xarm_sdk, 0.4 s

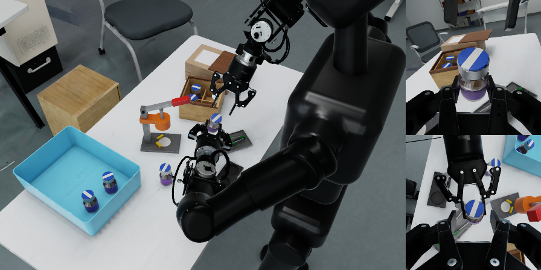R 319 -24 226, 19 43 -88, 95 14 27, 56. L 342 -11 146, 36 -90 -23, -92 -31 -23, 42. Camera -55 756 1068, 33 -58 -75, -86 -50 1
right.set_servo_cartesian([319.2, -24.3, 225.7, 162.8, -22.7, 105.3])
right.set_gripper_position(535)
left.set_servo_cartesian([341.8, -10.7, 145.9, -134.8, -70.8, -115.1])
left.set_gripper_position(407)

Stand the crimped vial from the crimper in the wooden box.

right.set_servo_cartesian([325.2, -17.4, 209.7, 162.7, -22.8, 105.3])
right.set_gripper_position(542)
left.set_servo_cartesian([341.5, -11.1, 146.6, -134.5, -70.9, -115.4])
left.set_gripper_position(0)
